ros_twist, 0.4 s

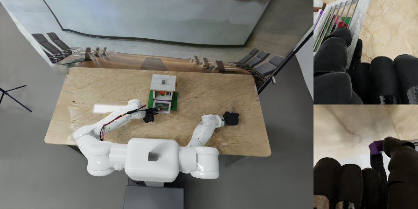R 433 -542 48, 79 -33 -51, 33 94 -10, 12, tips 13 -134 184, 14 -156 184, -3 -130 114, 11 -124 105, 25 -126 96. L 409 2 134, 64 -74 -21, -30 1 -95, 8, tips -6 147 196, -9 153 182, -25 138 99, -4 131 97, 12 130 94. Camera -166 -34 1308, 47 3 -88, 5 -100 -1

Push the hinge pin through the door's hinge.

right_twist: {linear: {x: 0.023, y: 0.117, z: 0.021}, angular: {x: 0.02, y: 0.00, z: 0.71}}
right_gripper: {position: 0.000}
right_thumb: {thumb_x: 0.000, thumb_y: 0.000, thumb_z: 0.000}
right_index: {index_x: 0.000, index_y: 0.000, index_z: 0.000}
right_middle: {middle_x: 0.000, middle_y: 0.000, middle_z: 0.000}
right_ring: {ring_x: 0.000, ring_y: 0.000, ring_z: 0.000}
right_little: {little_x: 0.000, little_y: 0.000, little_z: 0.000}
left_twist: {linear: {x: 0.000, y: 0.000, z: 0.000}, angular: {x: 0.00, y: 0.00, z: 0.00}}
left_gripper: {position: 0.000}
left_thumb: {thumb_x: 0.000, thumb_y: 0.000, thumb_z: 0.000}
left_index: {index_x: 0.000, index_y: 0.000, index_z: 0.000}
left_middle: {middle_x: 0.000, middle_y: 0.000, middle_z: 0.000}
left_ring: {ring_x: 0.000, ring_y: 0.000, ring_z: 0.000}
left_little: {little_x: 0.000, little_y: 0.000, little_z: 0.000}
